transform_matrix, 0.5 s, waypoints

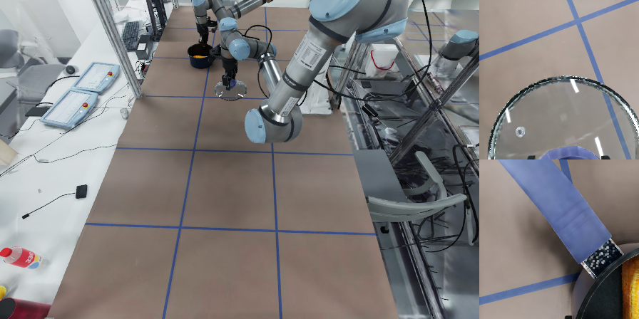R 632 -442 60, 0 0 -100, 24 97 0, 4. L 429 87 170, 0 0 -100, -35 -94 0, 63. Camera 353 1142 1000, 2 -57 -82, -100 -3 0
right matrix: -0.970 0.243 -0.005 0.632 0.243 0.970 0.004 -0.442 0.006 0.003 -1.000 0.060; gripper: 0.004
left matrix: 0.935 -0.354 -0.004 0.429 -0.354 -0.935 0.000 0.087 -0.003 0.001 -1.000 0.170; gripper: 0.063

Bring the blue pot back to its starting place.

right matrix: -0.970 0.244 -0.006 0.631 0.244 0.970 0.004 -0.442 0.006 0.002 -1.000 0.099; gripper: 0.000
left matrix: 0.935 -0.354 -0.004 0.429 -0.354 -0.935 0.001 0.087 -0.004 0.001 -1.000 0.170; gripper: 0.022
